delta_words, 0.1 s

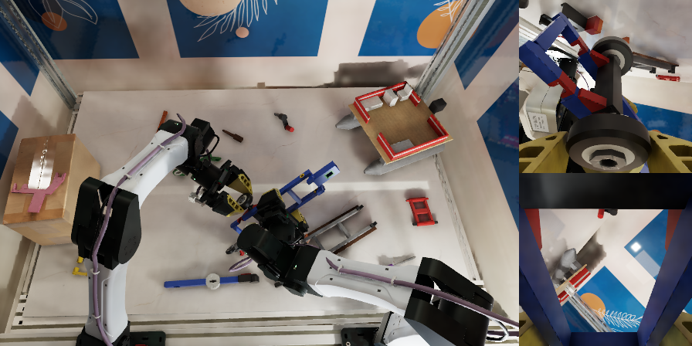R 61 759 336, 12 33 94, -64 -70 33, 64. L -35 766 341, 78 48 -40, 35 20 92, 47. Camera 905, 0 88 48, 100 0 0

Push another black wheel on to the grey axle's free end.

R right 0 tipaway 0 close 41 L right 4 down 1 near 1 tipaway 1 close 43
